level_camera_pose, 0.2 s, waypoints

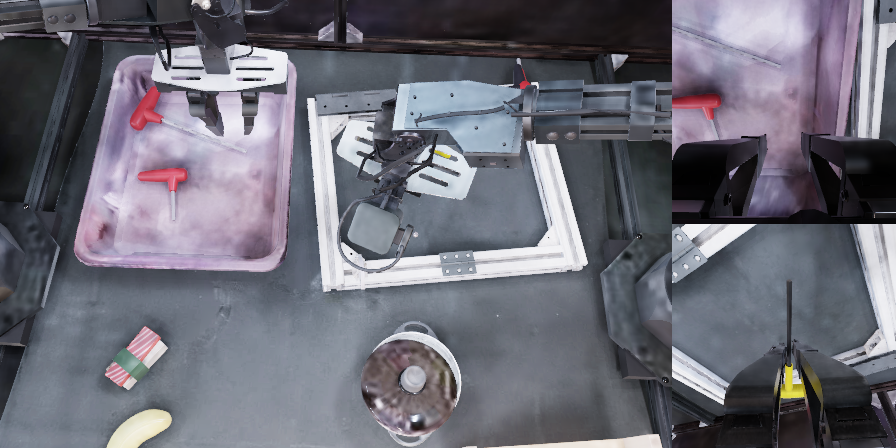R 90 661 351, 7 98 19, -92 -1 40, 3. L -131 640 417, 0 100 -3, 100 0 -2, 26. Camera 778, 0 92 40, 100 0 0
R522665338507598519408499540003 L467660354500600497600500498026

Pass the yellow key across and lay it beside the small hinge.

R530666334512598517418500557000 L457663352500600499600500503027
